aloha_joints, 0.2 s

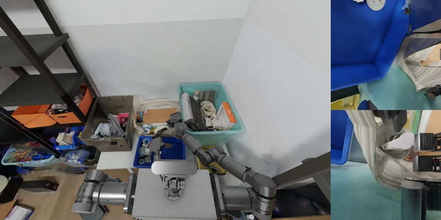R joints -37 121 81 -23 -81 28 57, 625 -30 163, -7 -10 -99, -92 38 3, 24, tips -60 -74 130, -64 -104 128, -40 -121 127, -6 -90 64. L joints -89 -99 -39 76 -69 57 -141, 440 40 187, 23 -76 -60, 91 39 -15, 124, tips -62 52 146, -101 201 122, -69 212 123, -11 105 32. Camera -111 8 1214, 66 5 -75, 3 -100 -3
[-1.551, -1.732, -0.683, 1.325, -1.211, 0.994, -2.457, 0.96, -0.062, 0.052, 0.146, -0.101, 0.201, 0.122, -0.069, 0.212, 0.123, -0.011, 0.105, 0.032, -0.646, 2.120, 1.414, -0.407, -1.407, 0.493, 0.992, 0.19, -0.060, -0.074, 0.130, -0.064, -0.104, 0.128, -0.040, -0.121, 0.127, -0.006, -0.090, 0.064]

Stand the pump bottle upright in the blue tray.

[-1.551, -1.732, -0.683, 1.325, -1.211, 0.994, -2.457, 0.96, -0.062, 0.052, 0.146, -0.101, 0.201, 0.122, -0.070, 0.213, 0.122, -0.011, 0.105, 0.032, -0.623, 2.122, 1.417, -0.384, -1.391, 0.503, 0.972, 0.21, -0.061, -0.075, 0.130, -0.063, -0.103, 0.127, -0.039, -0.120, 0.126, -0.006, -0.090, 0.064]
